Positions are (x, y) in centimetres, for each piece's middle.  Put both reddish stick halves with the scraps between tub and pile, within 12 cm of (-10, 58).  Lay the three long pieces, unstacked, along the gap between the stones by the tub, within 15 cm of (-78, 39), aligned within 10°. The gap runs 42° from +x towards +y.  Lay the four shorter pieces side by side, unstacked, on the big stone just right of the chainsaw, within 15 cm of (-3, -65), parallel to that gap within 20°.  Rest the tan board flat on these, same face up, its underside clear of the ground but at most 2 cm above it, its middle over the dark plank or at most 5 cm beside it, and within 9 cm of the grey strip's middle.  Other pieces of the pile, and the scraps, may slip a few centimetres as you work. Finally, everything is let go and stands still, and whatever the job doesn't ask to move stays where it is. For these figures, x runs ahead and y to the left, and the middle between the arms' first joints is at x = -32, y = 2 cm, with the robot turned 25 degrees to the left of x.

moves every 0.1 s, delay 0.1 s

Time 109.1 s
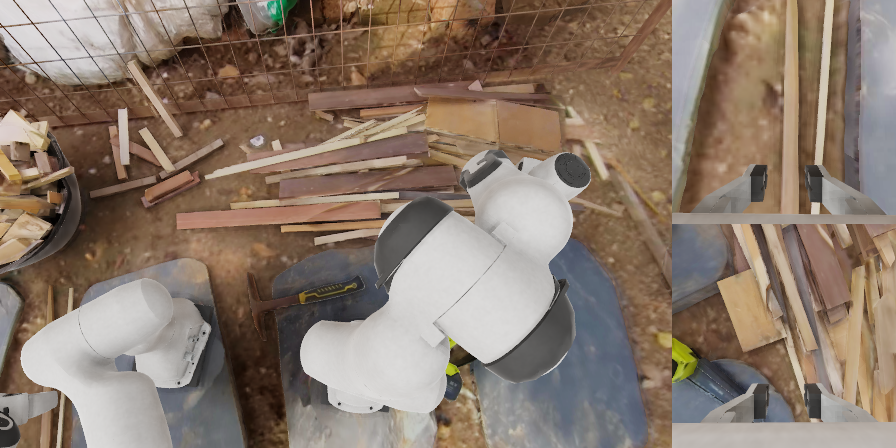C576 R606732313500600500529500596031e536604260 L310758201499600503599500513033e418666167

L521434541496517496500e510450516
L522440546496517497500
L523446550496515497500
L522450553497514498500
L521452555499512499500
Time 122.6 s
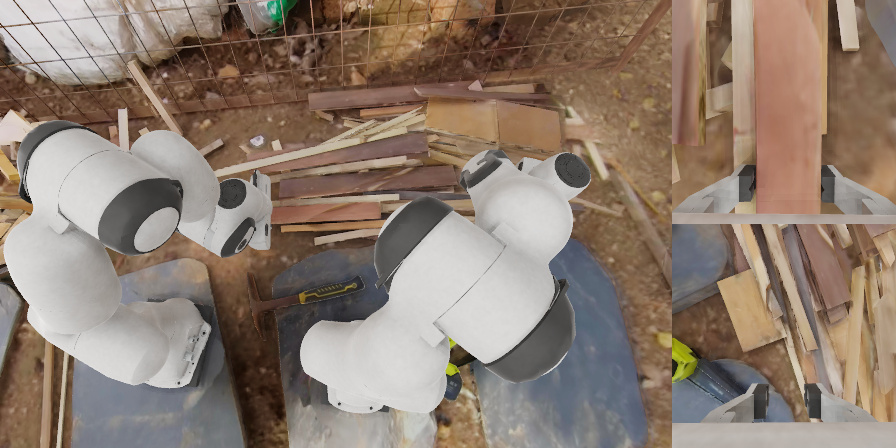C576 R606732313500600500529500596031e536604260 L454767320512599508502508400049e423617291

L497438485
L491449487
L487463489500497501490
L486477489500497501490
L489486490499497501490
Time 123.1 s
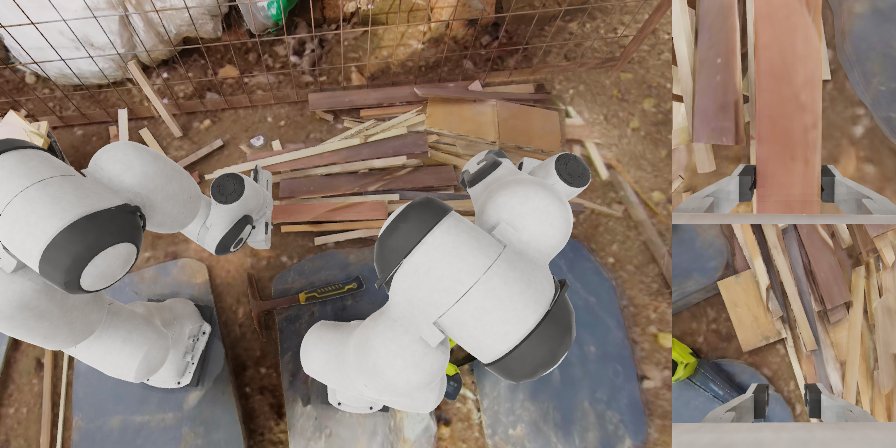C576 R606732313500600500529500596031e536604260 L456754318513599507500508400049e417608280

L491489490499497501490
L493489491499497501490
L494488494
L495487497
L497488501
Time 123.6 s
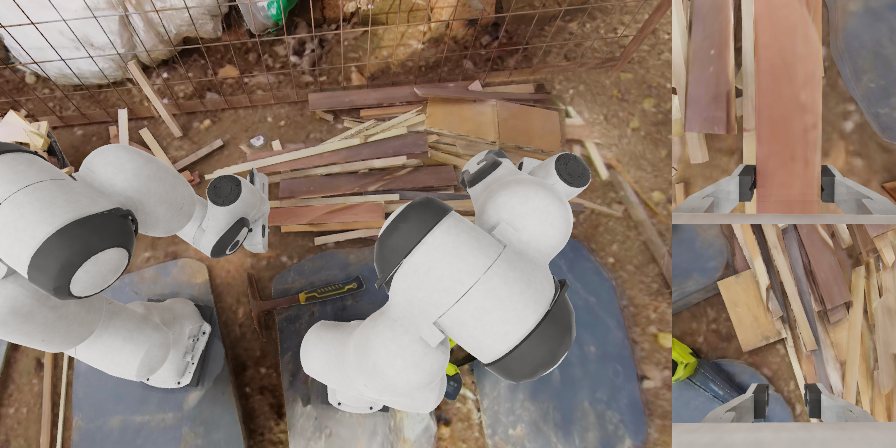C576 R606732313500600500529500596031e536604260 L454753315512599505502505400049e415606278

L499491502
L501496502
hold
L502503500
L502504500
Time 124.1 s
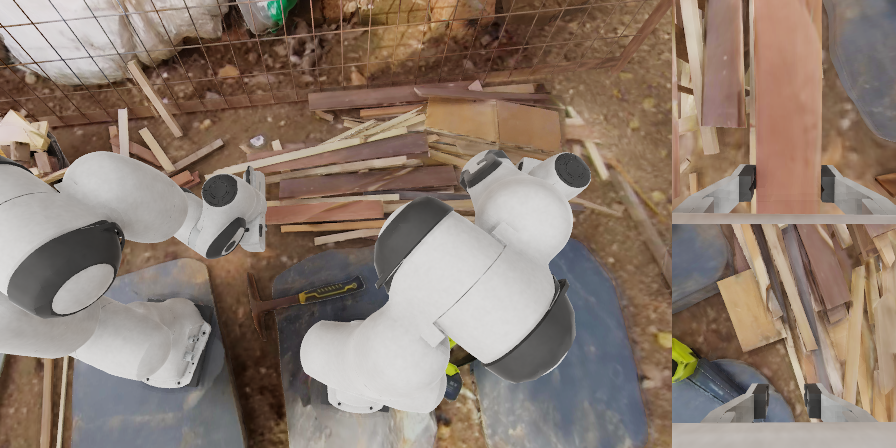C576 R606732313500600500529500596031e536604260 L453750316512599507503507400049e413604274

L502504500
L502504500
L502504500
L502504500
L502504500
L502504500
L503503501
L503502502
L503500503
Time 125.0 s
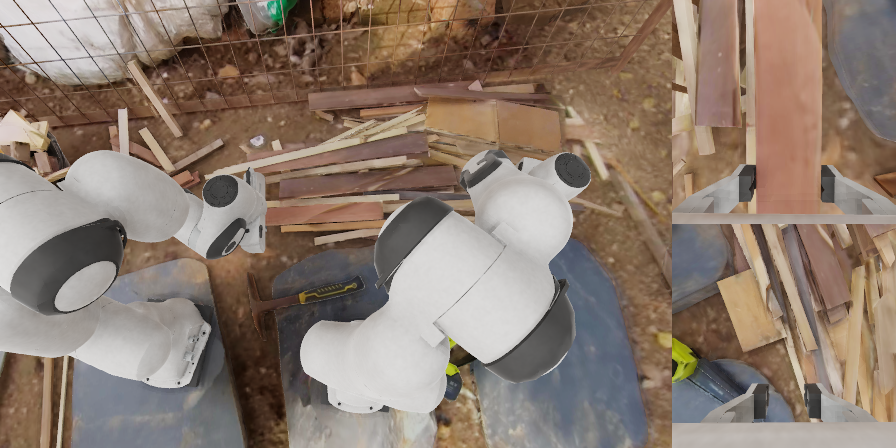C576 R606732313500600500529500596031e536604260 L453751315511599506503506400049e414604275

L502500503
L501499502
hold
hold
hold
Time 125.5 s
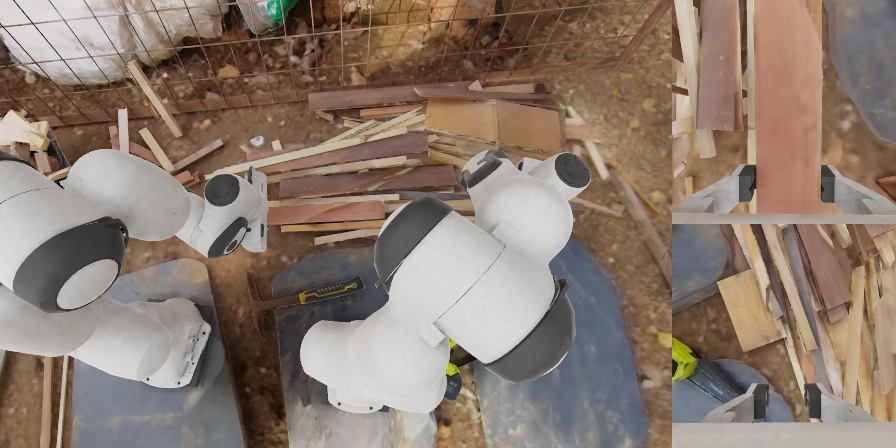C576 R606732313500600500529500596031e536604260 L454751316512599507503506400049e414605275

hold
L495494505500494500490
L491488510500489500490
L485478517501481501490
L478468523501476501490
L472459523500474502490
L471452520500474502490
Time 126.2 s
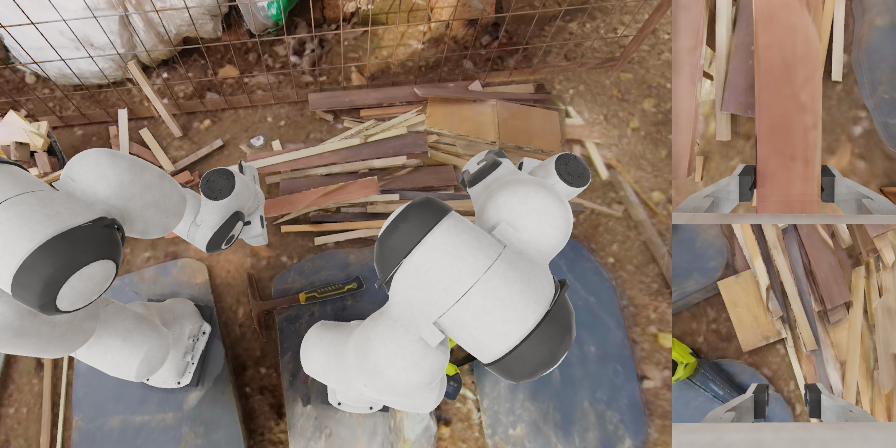C576 R606732313500600500529500596031e536604260 L450748321510599509521507402049e413604273

L477458512500481501490
L474458507500483501490
L470460504499483501490
L466461501498483501490
L461460499499484501490
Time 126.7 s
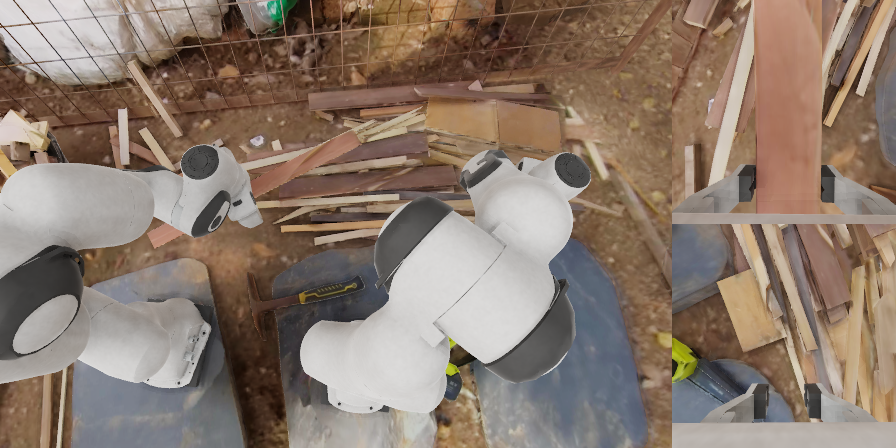C576 R606732313500600500529500596031e536604260 L443736328507599511545507411049e405599261

L457458497499485501490
L454457495499486501490
L462464493499489501490
L461465490499491501490
L461466487499492501490
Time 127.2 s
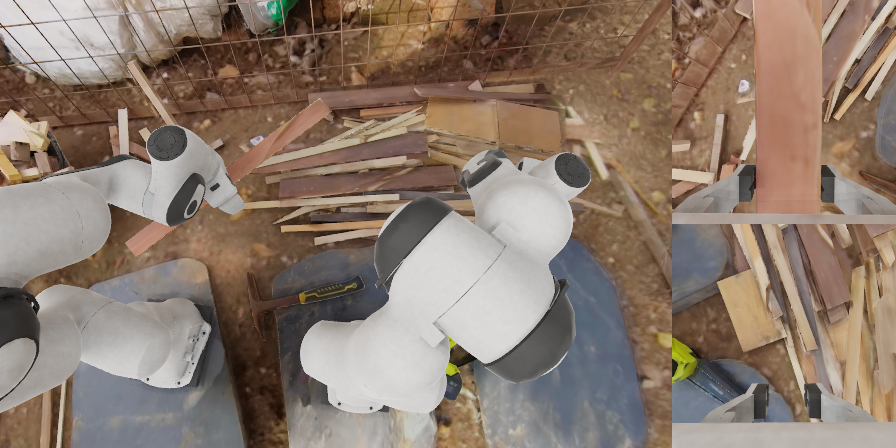C576 R606732313500600500529500596031e536604260 L430724331505599510560505420049e397597247

L457466485499493500490
L463470486499494500490
L462470484499496500490
L460470482
L457468480499499500490
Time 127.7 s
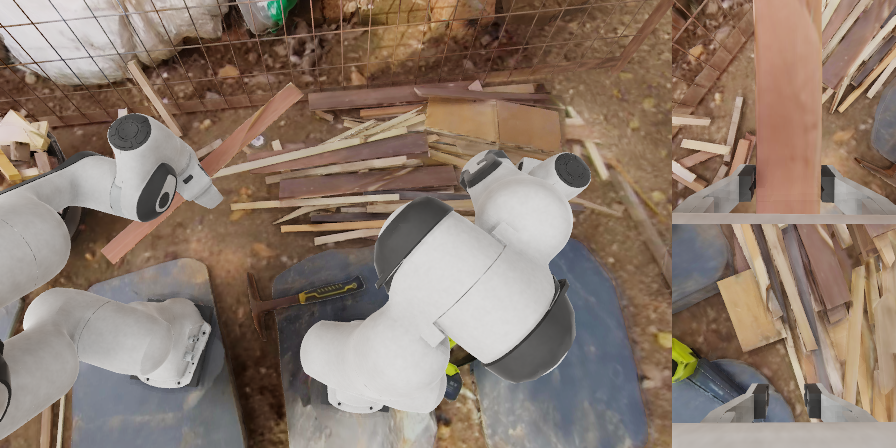C576 R606732313500600500529500596031e536604260 L418715330503600508568504427049e391597233

L463473481
R491502503501499500500 L462473479
R482504506501498499500 L462473477500502499490
R474506509502498498500 L458473476499502499490
R474506508502498498500 L465477478
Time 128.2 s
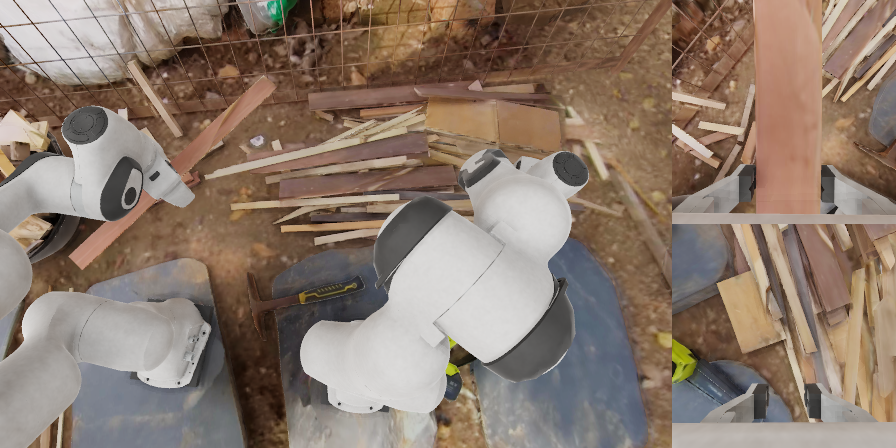C576 R604732314500600500528500596031e536604260 L405706327503600507570503429049e387601220

R467507509503498497500 L464477476
R461507511503499496500 L463478474500503499490
R454507513504499496500 L460478472499503499490
R459504511504500496500 L467481475499502498490
R458503510504499496500 L466482473500503498490
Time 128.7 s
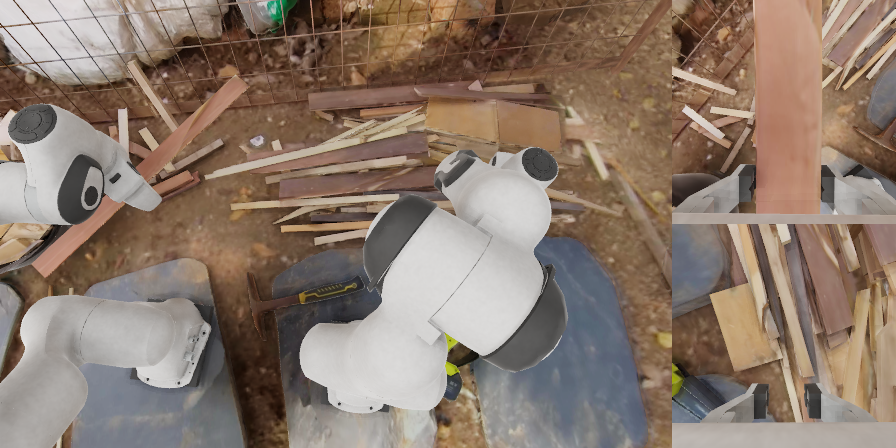C576 R593736319502600501523498597031e534604261 L391699323503600505571502430049e386606208

R458503510504499496500 L465482472500503499490
R455504511504499495500 L461482469500504499490e514526459
R461503508503499496500 L469484473500503499490
R459503509504498496500 L468485471500504499490
R458503509504498496500 L467487469500504499490
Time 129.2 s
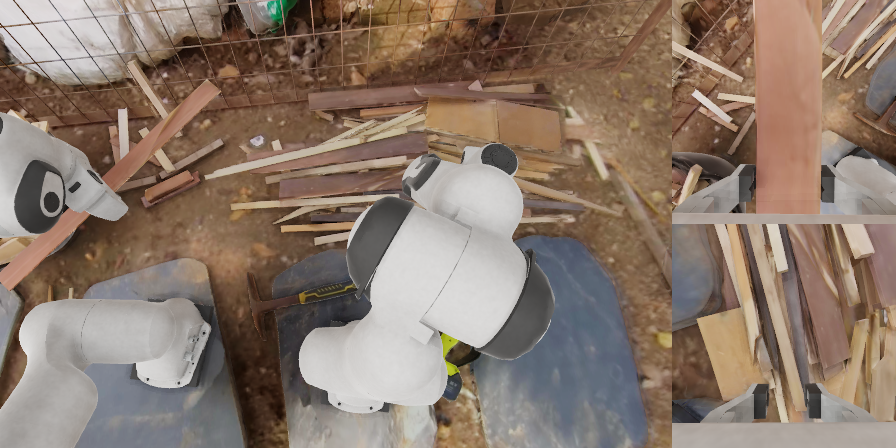C576 R579739324505600504519495598031e530603262 L378695316504600504572500430049e389611199

R455504511504498495500 L463488466500504499490
R462503508504499496500 L470489470501504498490
R460504509504498496500 L471491468501504498490
R460506509504498496500 L471492466501505499490
R456507510504498496500 L468494463501505499490
